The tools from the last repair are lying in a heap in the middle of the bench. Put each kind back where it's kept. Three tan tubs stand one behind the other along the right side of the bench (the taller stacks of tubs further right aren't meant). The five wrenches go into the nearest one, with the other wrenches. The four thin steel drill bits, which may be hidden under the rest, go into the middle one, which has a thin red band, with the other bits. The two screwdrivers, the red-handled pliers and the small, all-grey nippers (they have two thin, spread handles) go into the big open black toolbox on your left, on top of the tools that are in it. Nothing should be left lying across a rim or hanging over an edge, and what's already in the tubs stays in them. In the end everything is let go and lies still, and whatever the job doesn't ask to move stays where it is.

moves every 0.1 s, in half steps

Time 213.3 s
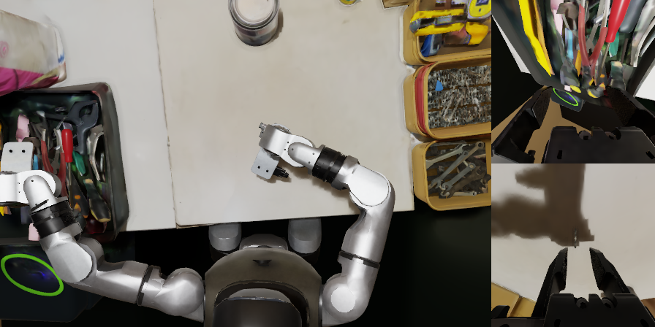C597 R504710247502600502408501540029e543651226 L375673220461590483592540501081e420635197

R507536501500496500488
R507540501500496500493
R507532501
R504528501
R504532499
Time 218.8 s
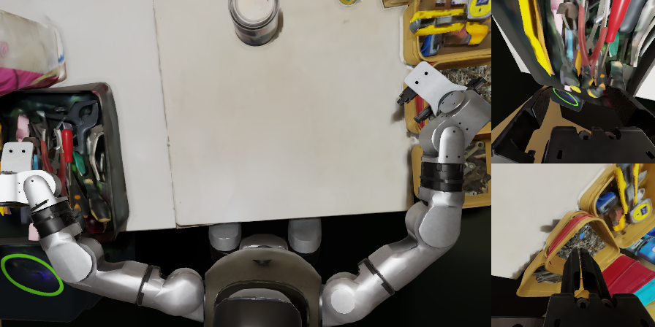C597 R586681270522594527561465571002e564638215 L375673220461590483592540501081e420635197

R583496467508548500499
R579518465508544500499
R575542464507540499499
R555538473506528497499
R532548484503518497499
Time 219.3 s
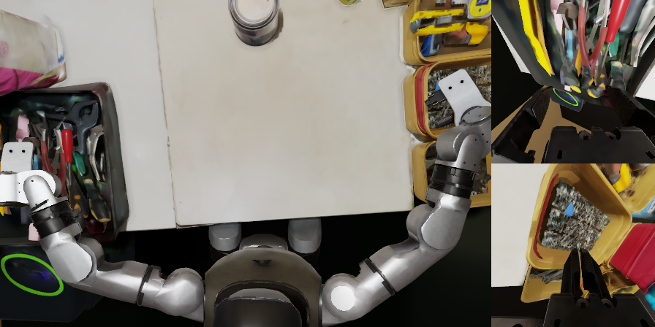C597 R599686265529592526578462549002e566641213 L375673220461590483592540501081e420635197

R515564490500508497499
R511562489
R511544491
R510536493
R508526491
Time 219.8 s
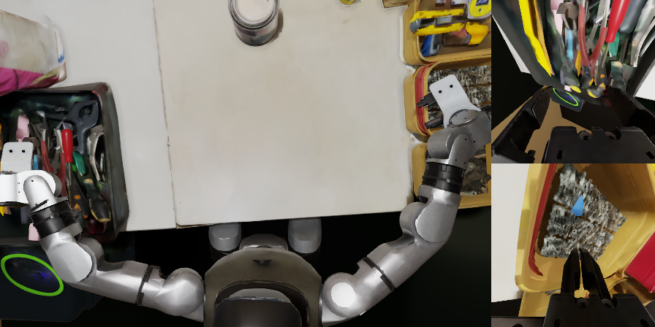C597 R599696264529592526579461547002e565645213 L375673220461590483592540501081e420635197

R508514491
R510504493500502497515
R511504491497502497515
R508504491497502497511
R508504491
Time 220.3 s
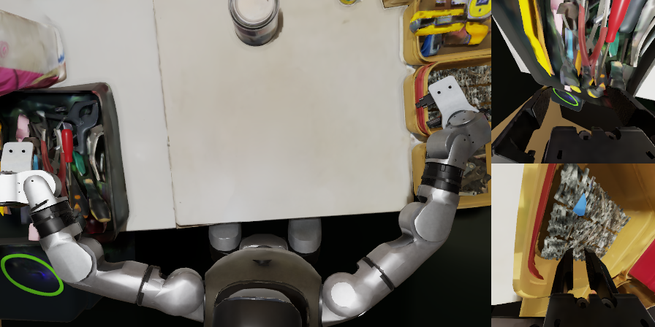C597 R599698264529592526580462546016e565646213 L375673220461590483592540501081e420635197

R506502494
R508502494
R507500496
R503480497
R501458499
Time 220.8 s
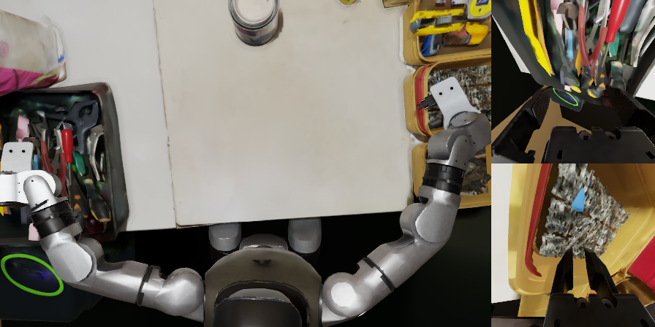C597 R601696263530592525580461546016e566645213 L375673220461590483592540501081e420635197

R497436503
R500428503
R494426500
R491426497
R490420496499500499540
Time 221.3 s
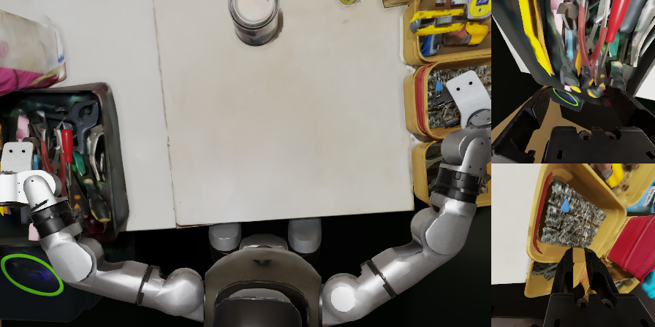C597 R599680263529592526580461546022e567638212 L375673220461590483592540501081e420635197

R487420496497500497540
R491448497497500497540
R499478496497500497534
R501496499499500499522
R500496503501500499509
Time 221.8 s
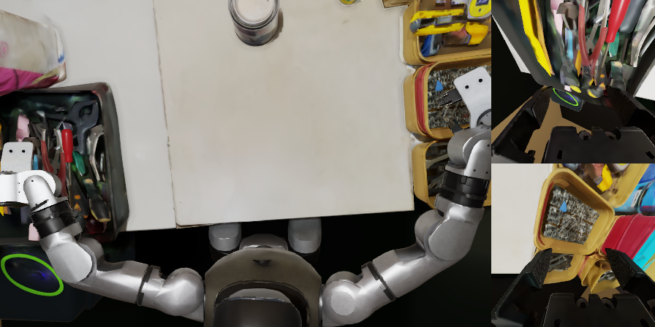C597 R598672263530592525580462546081e566633212 L375673220461590483592540501081e420635197

R500496503
R499496504
R500496503
R500498503
R497498503
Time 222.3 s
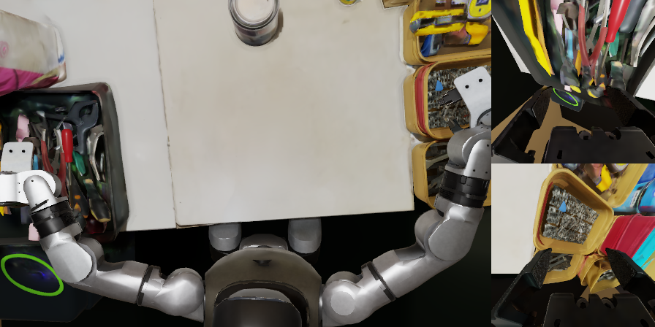C597 R598672263530592525580461546081e566633212 L375673220461590483592540501081e420635197

hold
hold
hold
hold
hold
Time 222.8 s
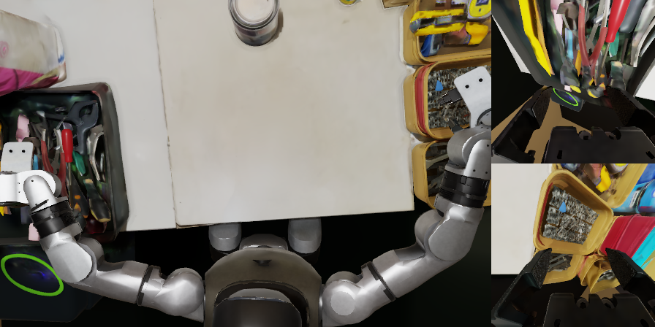C597 R598672263530592526580461546081e566633212 L375673220461590483592540501081e420635197

hold
hold
hold
hold
hold
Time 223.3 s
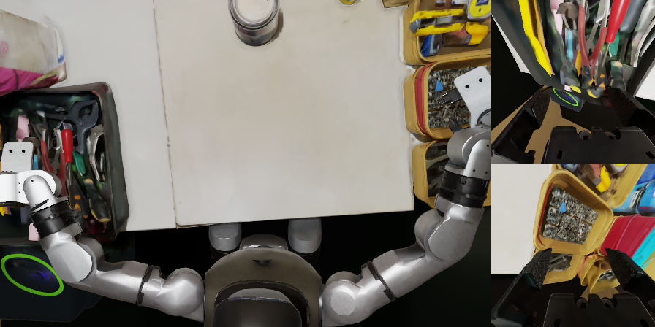C597 R598672263530592526580461546081e566633212 L375673220461590483592540501081e420635197

hold
hold
hold
hold
hold
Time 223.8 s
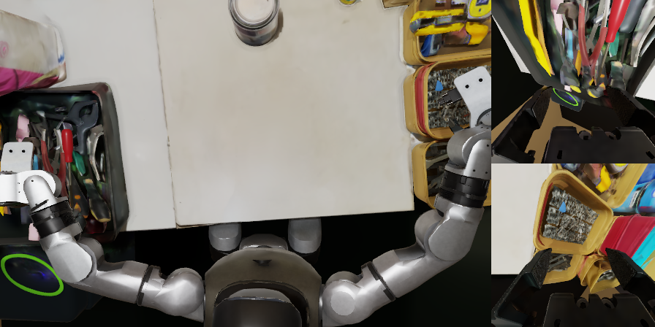C597 R598672263530592526580461546081e566633212 L375673220461590483592540501081e420635197

done
